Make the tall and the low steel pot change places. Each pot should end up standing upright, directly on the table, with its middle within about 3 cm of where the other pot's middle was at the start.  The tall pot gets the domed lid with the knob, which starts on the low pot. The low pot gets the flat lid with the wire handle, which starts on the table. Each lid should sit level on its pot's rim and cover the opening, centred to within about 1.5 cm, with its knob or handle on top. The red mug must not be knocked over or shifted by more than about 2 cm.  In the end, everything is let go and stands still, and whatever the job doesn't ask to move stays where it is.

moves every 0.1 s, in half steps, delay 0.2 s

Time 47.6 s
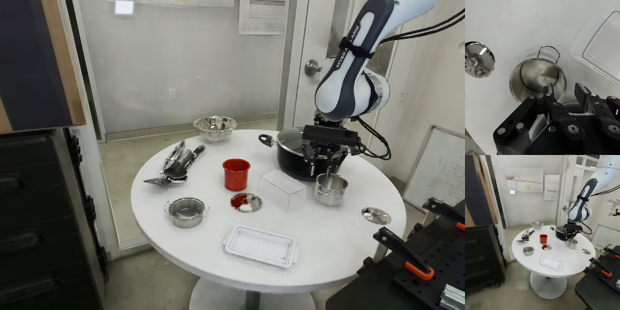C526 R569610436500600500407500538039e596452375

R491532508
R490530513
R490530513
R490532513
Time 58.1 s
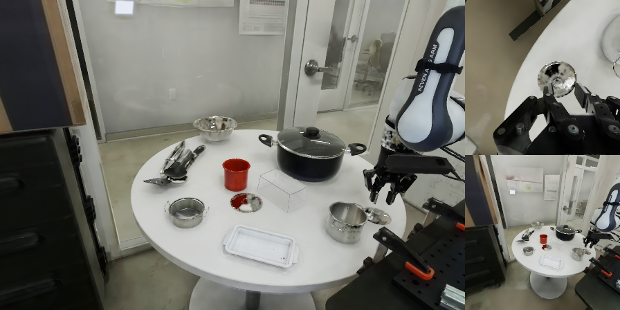C526 R607616411500600500400500507039e613449376

R504504505500494500500
R503504503500494500500
R503504503500494500500
R503504503500494500500
R503504503500494500500
R503504503500494500500
R503504503
R503504503
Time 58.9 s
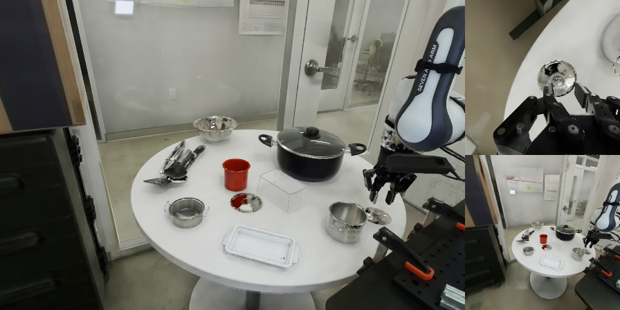C526 R607616412500600500400500506039e613449377

R503504503
hold
hold
hold
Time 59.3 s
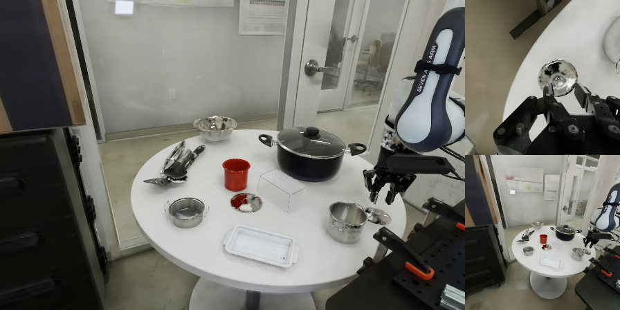C526 R607617412500600500400500504039e613450377

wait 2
R504510498
R506522498
R507534497
R506538498
R503538501
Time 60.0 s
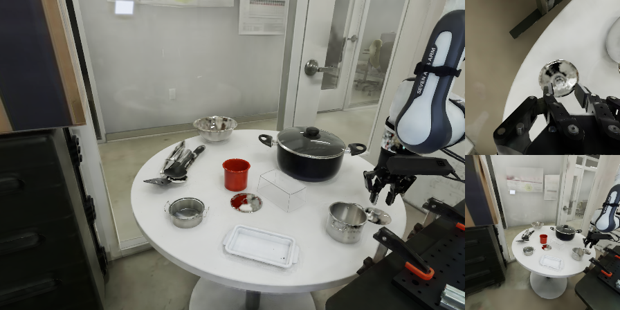C526 R608618412500600500400500504039e613451378

R501532502
R499528503
R497518503
R496516502
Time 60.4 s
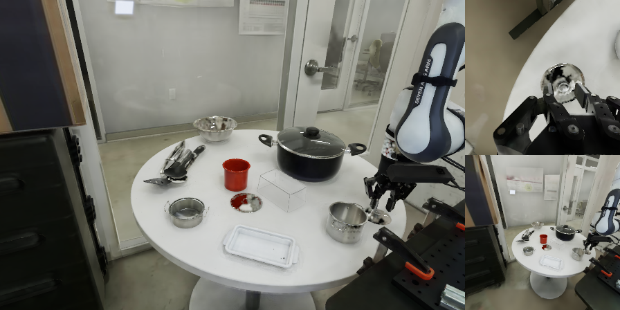C526 R609623411500600500400500505039e613455382

R496516502
R496516502
R496514502
R496508502
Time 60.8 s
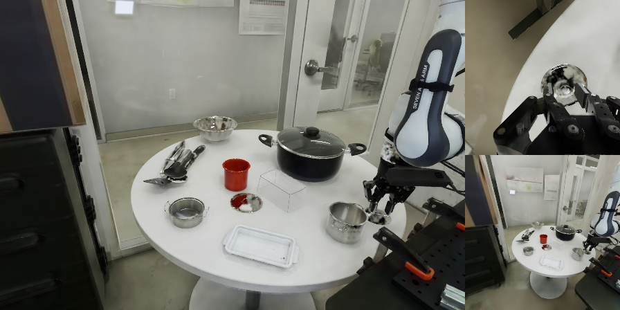C526 R609626412500600500400500504039e612458384

R496504502
hold
hold
hold
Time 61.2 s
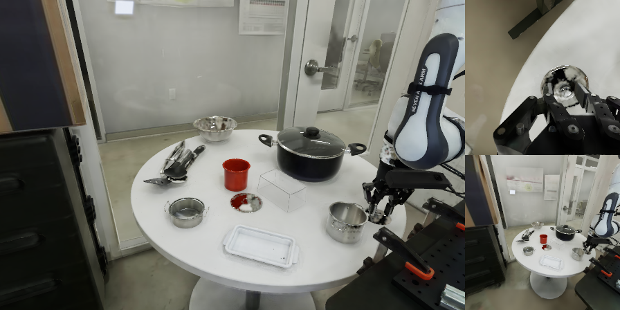C526 R609627412500600500400500504039e612459385

hold
hold
hold
R500500500500502500460
R500500500500502500460
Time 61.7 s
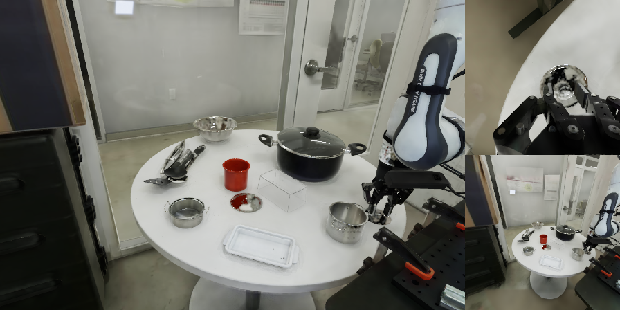C526 R608627412500600500400500503039e611459385

R500500500500502500463
R500500500500502500473
R500500500500502500482
R501500497498502501482
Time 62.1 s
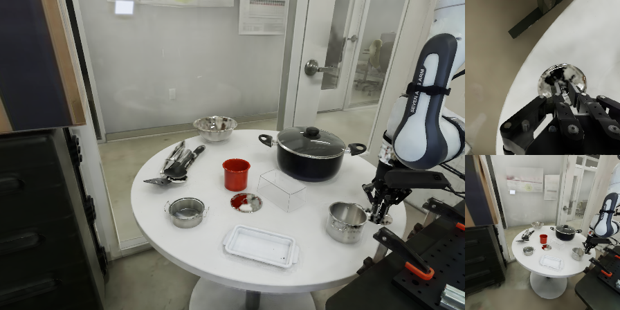C526 R608626412500600500400500503018e611459385

R500490496498502501482
R499476494
R499440492498500501490
R496404491498498501490
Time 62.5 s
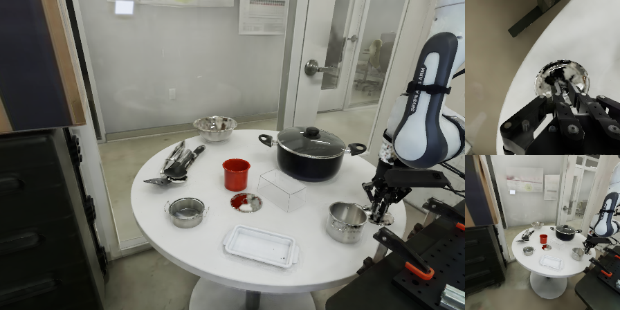C526 R608626413500600501400500503018e611457383

R488372481497492499490
R479350472496484500490
R461366456496478500490
R451390443497476499490
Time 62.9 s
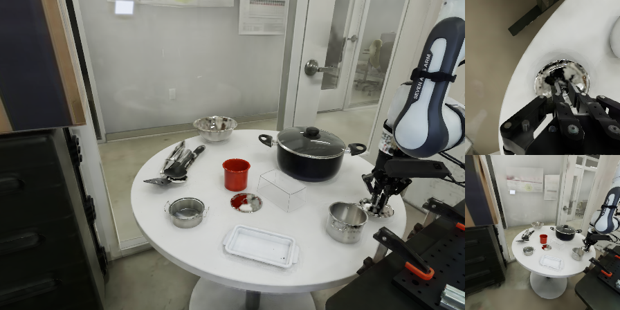C526 R607618414500600501400500503018e613452378

R439428429497474497490
R424458420497474497490
R424478424497478497490
R428486433498484496490
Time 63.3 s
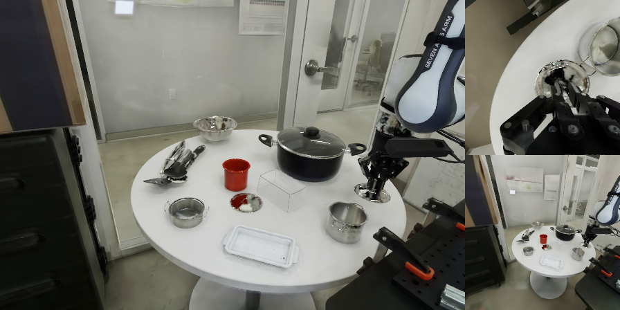C526 R597604409499600501400499492018e614440365

R448488451498490496490
R468490466501494497490
R489488481
R504488489
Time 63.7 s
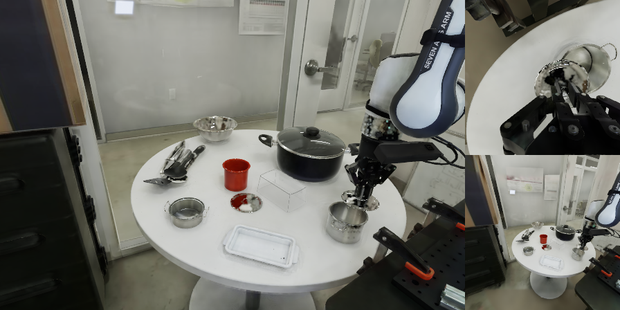C526 R585604400499600499401499483018e608439362

R508486492
R508486492
R506486493
R505486491
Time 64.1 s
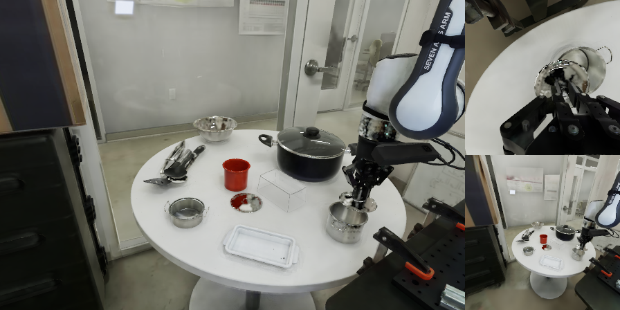C526 R584604399500600500402500482018e606439361

R505486491
R505486491
R505486491
R505486491
R506488493
R505490496
R504494498
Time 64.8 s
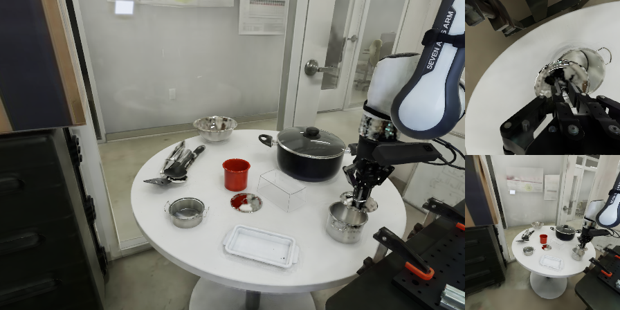C526 R584603399500600500402500482018e606438361

R502496499
hold
hold
hold
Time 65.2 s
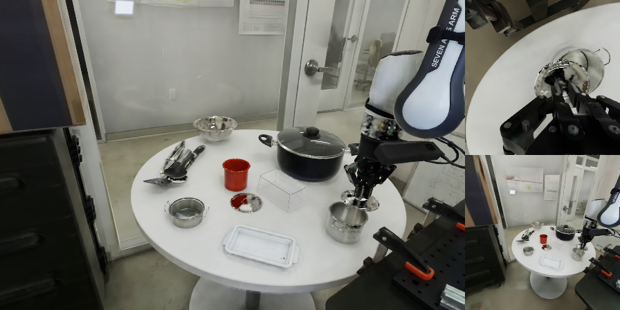C526 R585602398500600500402500482018e607437359

R491504493
R477508486
R468516481
R463522481
R469526483
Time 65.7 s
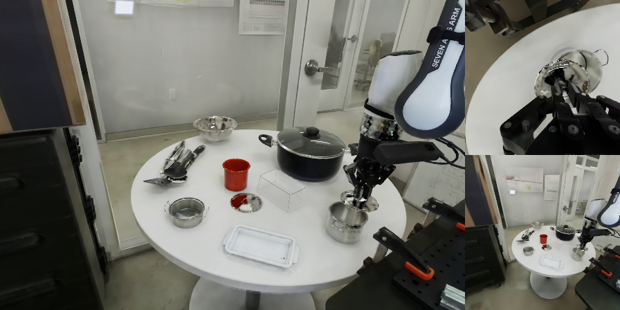C526 R583602397500600501402500483018e605437359

R475530487
R483530490
R487528495
R491530500
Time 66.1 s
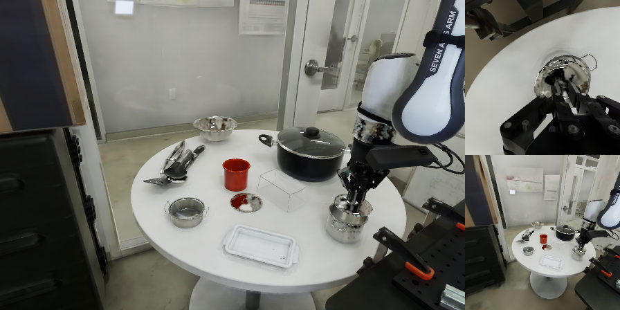C526 R579604395500600501402500482018e602438359

R492532501
R493534503
R493534505
R494528507
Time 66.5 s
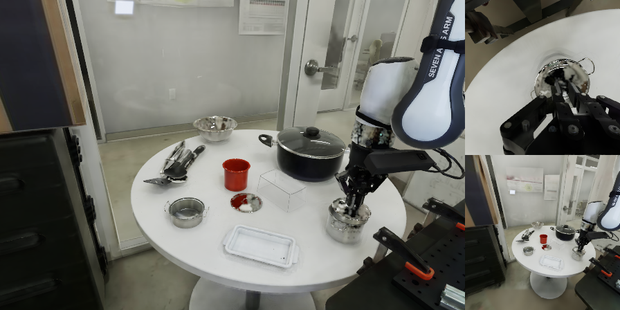C526 R577606393500600501402500483018e599439360

R495524509
R496520511
R496518511
R496518511
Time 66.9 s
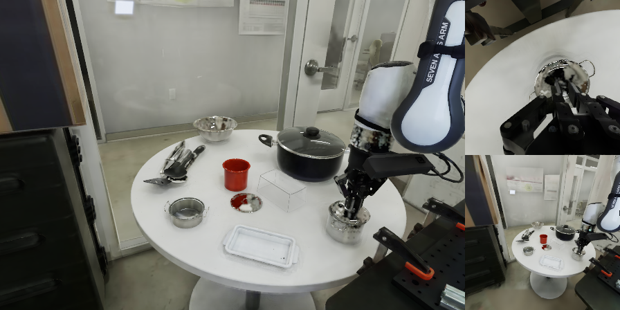C526 R577607393500600500402500483018e598441361

R498518510
R498518510
R497518508
R497518508
R497518508
R497518508
R497518508
R497516508
R496514506
R497508503
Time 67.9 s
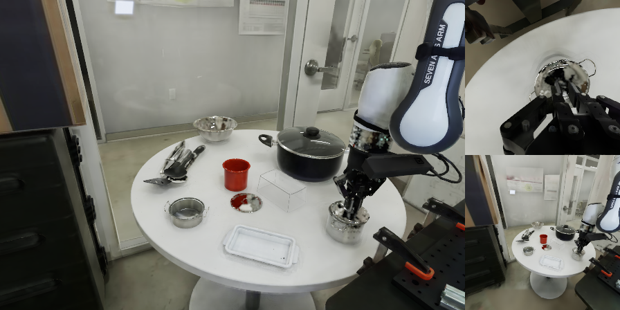C526 R577608393500600500402500482018e597441362

R499504503
hold
hold
hold
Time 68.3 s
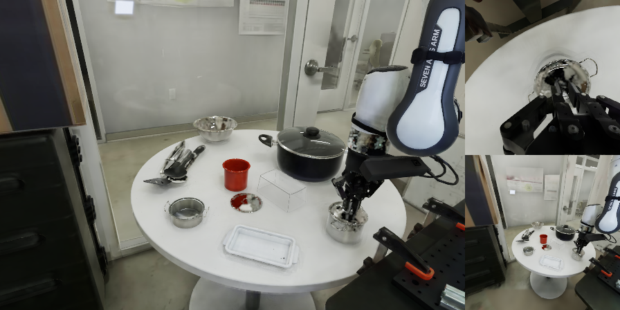C526 R577609394500600500402500482018e596443364

R500498500500500500522
R500498500500500500522
R500498500500500500522
R500498500500500500514
R498484501500500500505
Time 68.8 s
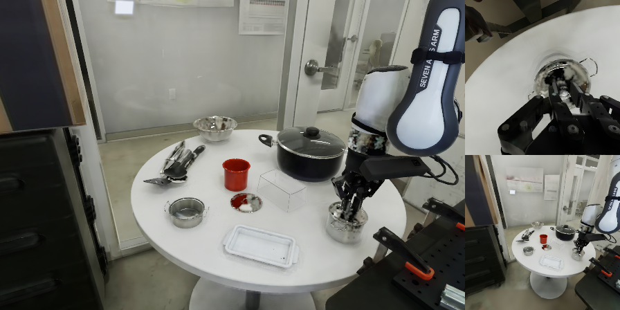C526 R577609394500600500402500482030e596443364

R496470502
R469454514500496500500
R446438526500494500500
R409438546503472501500
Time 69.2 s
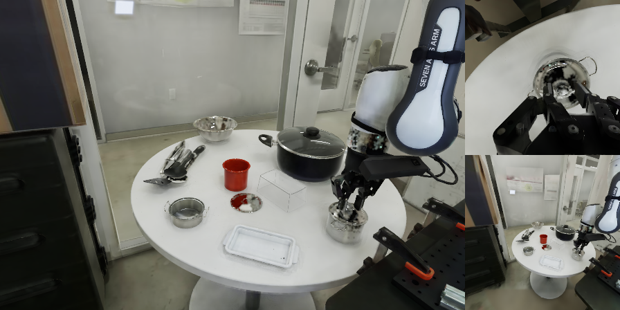C526 R576609394499600501402500482040e597442363

R383442562505454502500
R369458570508432503500
R363476572509420505500
R365500571509412505500
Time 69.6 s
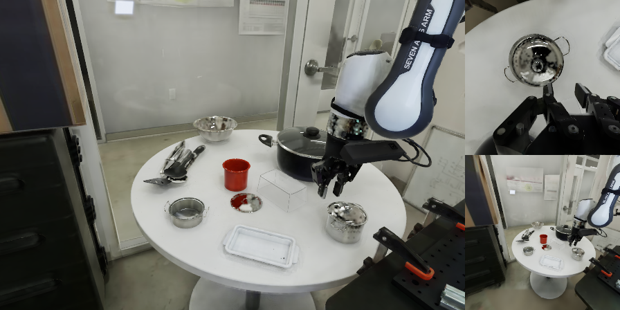C526 R558600402496600504406498465040e599440361

R369522570507408506500
R372546571507408506500
R372564573507408506500
R382576569506420504500
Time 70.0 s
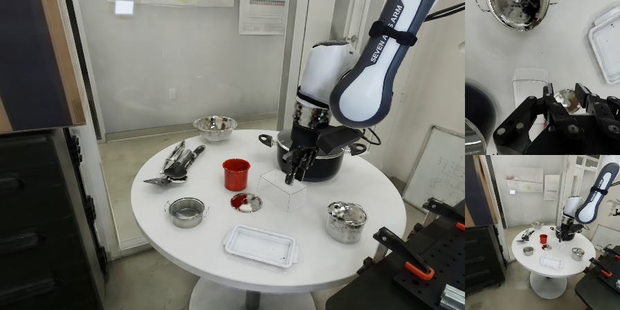C526 R540599410491599507426498433040e596444365

R390582563504430505500
R409576552503446503500
R424566546503458503500
R444548537503472501500
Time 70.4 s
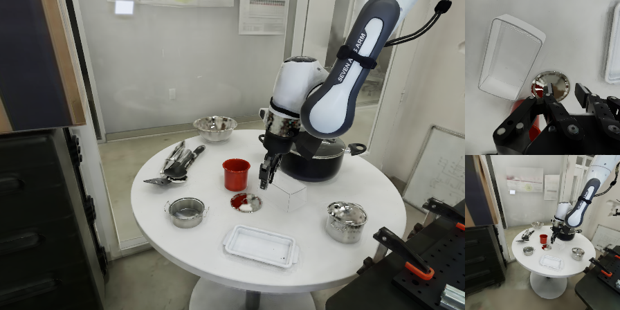C526 R523608418485599506456499410040e591456377

R458534529502482499500
R472516521502488499500
R482502514501490497500
R489494509501492497500
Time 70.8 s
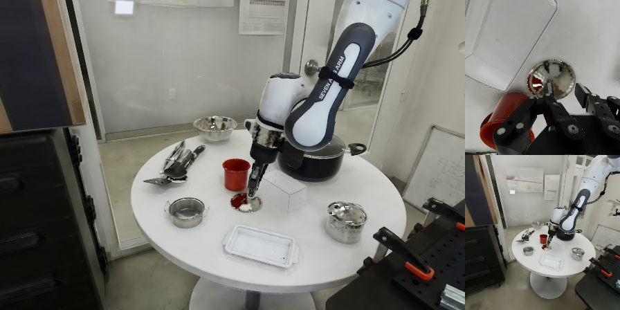C526 R515617423483598505467499406040e588467384

R492492508501492497500
R494490507501492497500
R495492504501492497500
R497492503501494497500
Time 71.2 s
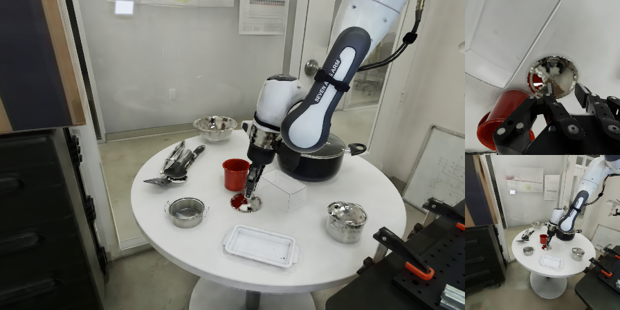C526 R514618423483598505467499406040e587468384

R497492503501494497500
R497492503501494497500
R498492505501494497500
R498492505501494497500
R498492505499494498500
R497492503
R497492503
R499492503
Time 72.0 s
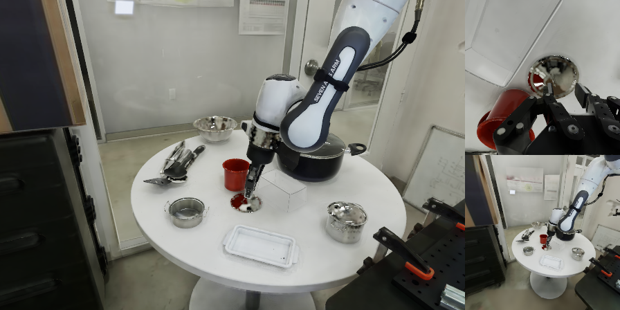C526 R514618424484599505468500405040e587468384

R499492503
R499494503
R501494502
R501496502
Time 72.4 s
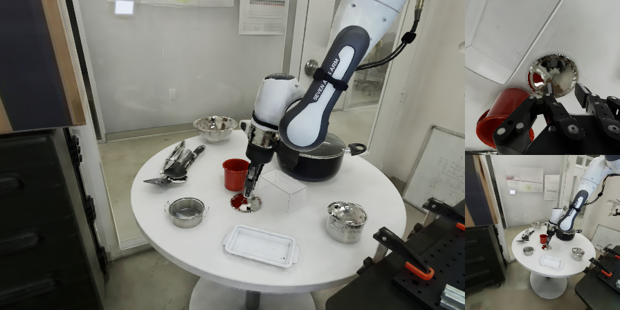C526 R514617424484599505469500405040e588468384

R501496502
R501496502
R501496502
R501496502
R501496502
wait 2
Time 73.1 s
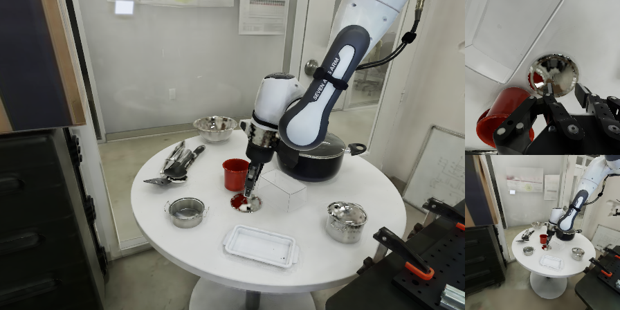C526 R514617424484599505470500405040e588468385

hold
hold
hold
hold
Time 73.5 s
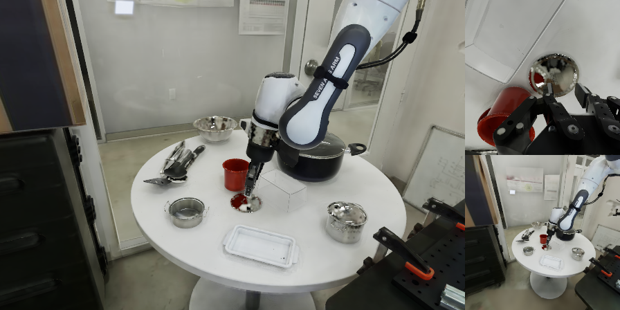C526 R514617424484599504470499404040e588469385

hold
R498512501500504500500
R495524504
R494534507500508500500
R492538508502508499500
R493538509503510501500
R491532508503510501500
R489528509503510503500
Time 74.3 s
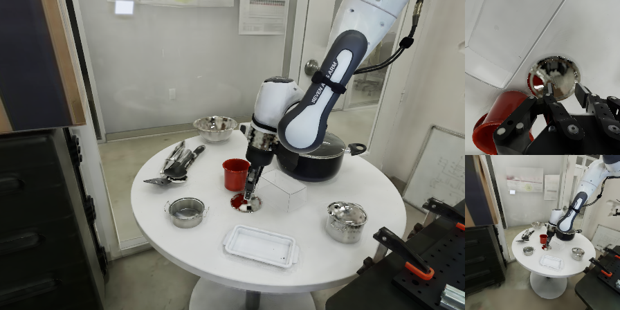C526 R514621424485599504470499405040e587471386

R489520509503510503500
R489518509503508503500
R489518509503508503500
R491518508503508503500
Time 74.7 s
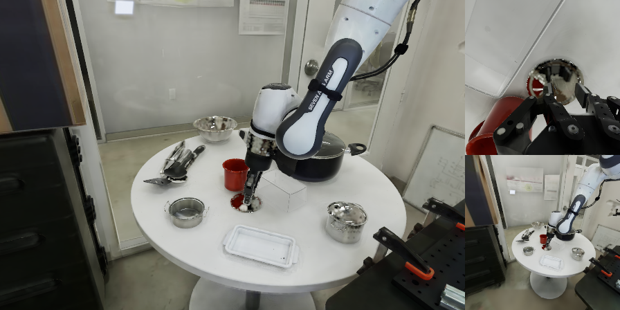C526 R513624424485599504468499405040e586474387

R491514508503506503500
R492510508503506503500
R492506508503506503500
R492504508505506502500
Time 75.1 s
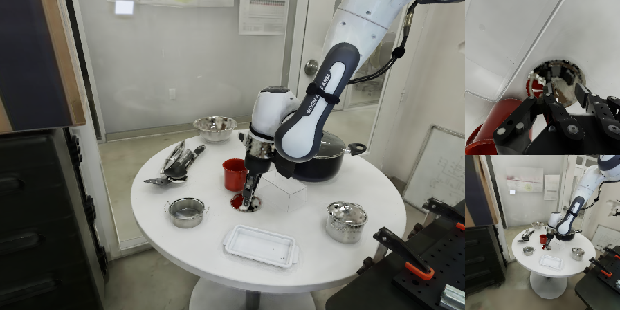C526 R513626424485599503468498405040e585475387

R493502505505506502500
R493502505503506503500
R493502505503506503500
R496502506503506503500
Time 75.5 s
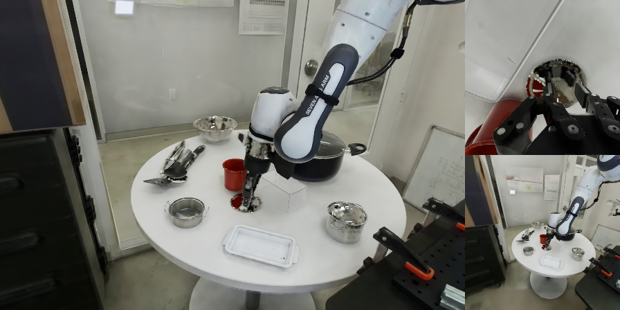C526 R513626424485599504468499405040e585476387

R496502506503506503500
R496502506503506503500
R496502506503506503500
R496502506503506503500
R495502504503506503500
R496502502
hold
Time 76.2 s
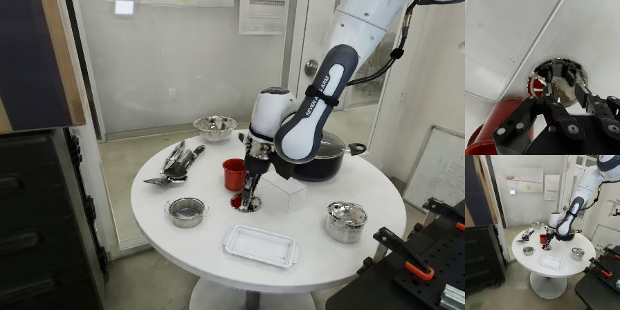C526 R513626425484599505466499406040e584476387

hold
hold
hold
hold
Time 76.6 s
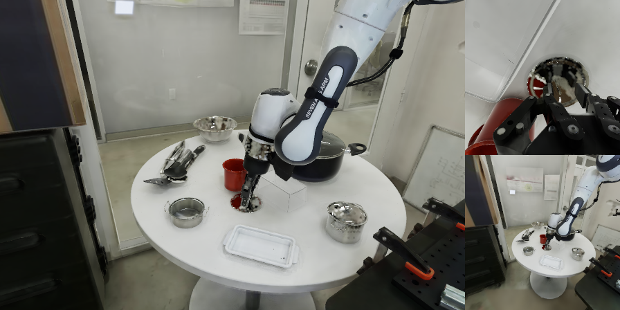C526 R512627425484599506465500406040e583476386

hold
hold
R501498497500498500460
R501498497500498500460
R502498499500498500463
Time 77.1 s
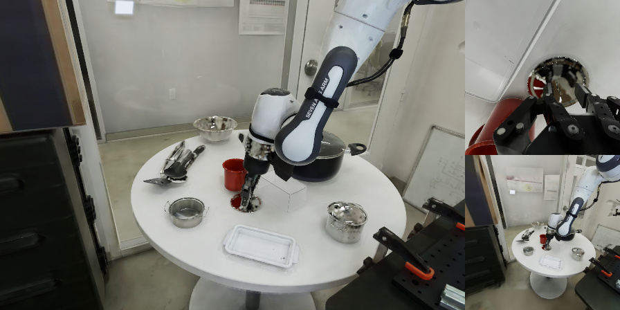C526 R512627425484598506465500406039e583476386

R502498499500498500472
R502498499500498500482
R502498499500498500491
R504484494
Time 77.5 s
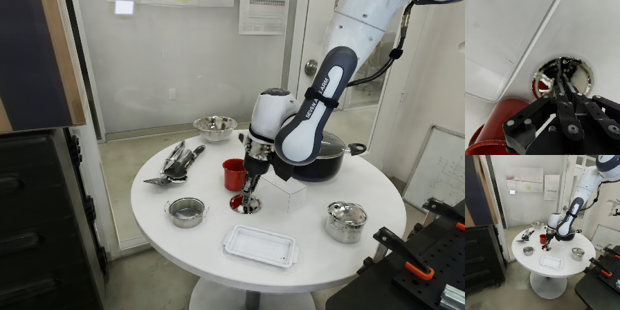C526 R512627425484598506465500406002e583476386

R504470489
R498448481
R494426470
R490426467
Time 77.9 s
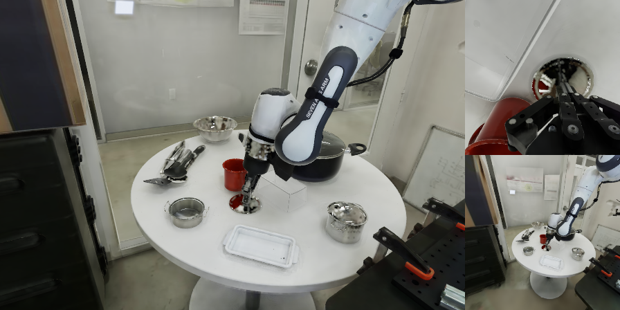C526 R512626425484598506465500406002e583475386

R493434468
R504454474498502494498
R512470482498502494498
R515482485496502495498
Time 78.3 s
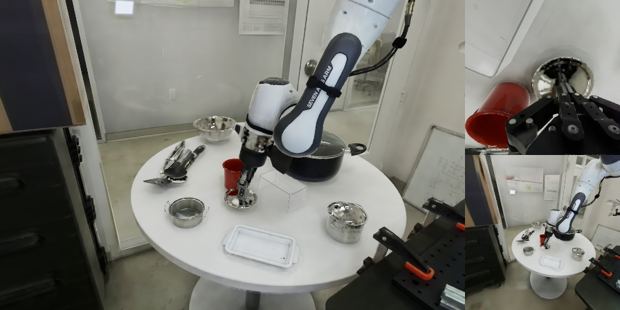C526 R508618423481598507466500406002e584471384

R516486487496502495498
R514486487496502495498
R513486490496502495498
R513486490496502495498
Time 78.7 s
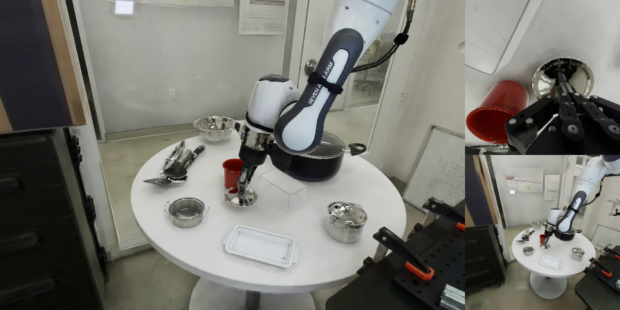C526 R508617422482598507466500406002e584469383

R513486490496502495498
R513486490496502495498
R513484490496502495498
R509484492
R508488492
R506492493
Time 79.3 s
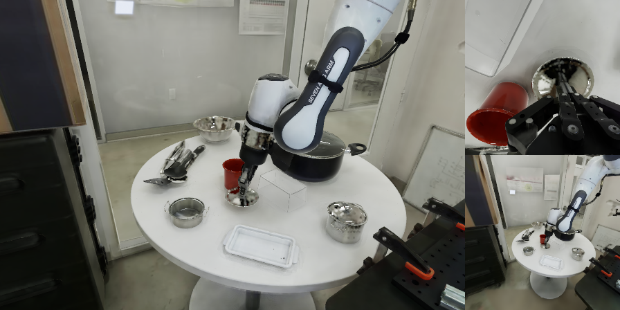C526 R509616422483598506466500406002e584469383

R504494494
R504496494
R504494494
R504494494
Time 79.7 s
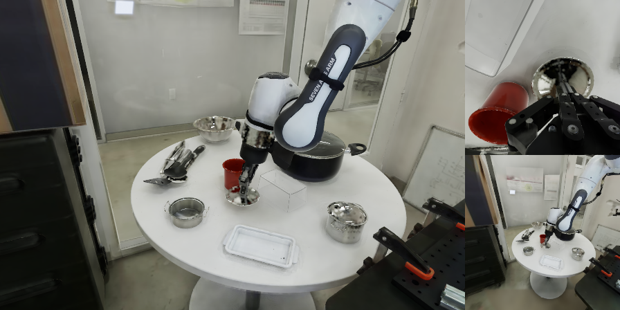C526 R509616421484598506466500406002e585468383

R502494495
R503494497
R503494497
R503494497
R503494497
R502494495
R503496497
R503496497
R503498497
hold
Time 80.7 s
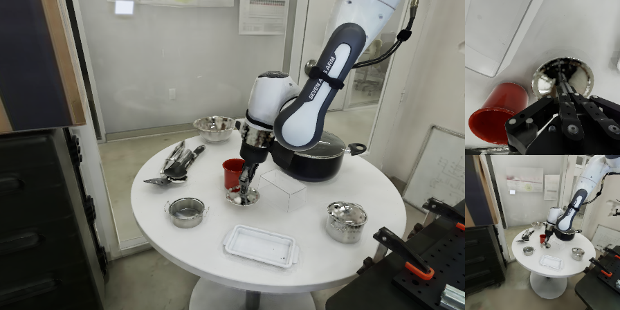C526 R509616421484599506465500406002e585467383

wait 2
R492488497500508500498
R482476495500516500498
R452470486502542499498
R427470477501566497498
R412478473503584497498
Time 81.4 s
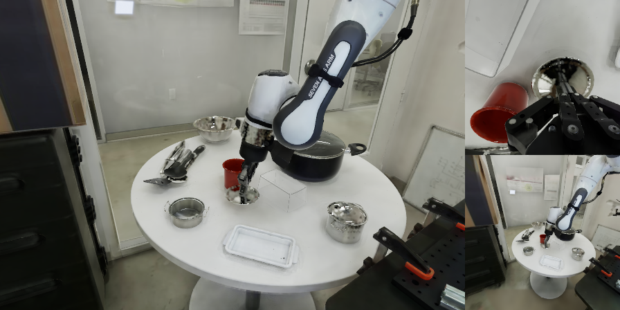C526 R508614421484598506460499408002e584466381

R405484476503592497498
R403492483506596498498
R405500491506598498498
R409506496506590498498
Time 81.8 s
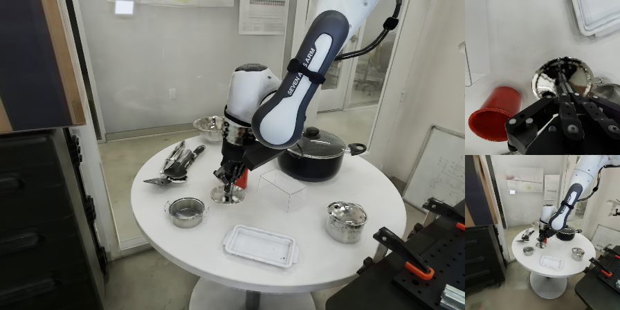C526 R495610414489599510423498436002e572464370

R408512499506580498498
R424522505506558498498
R438528512506540499498
R460530517506524499498
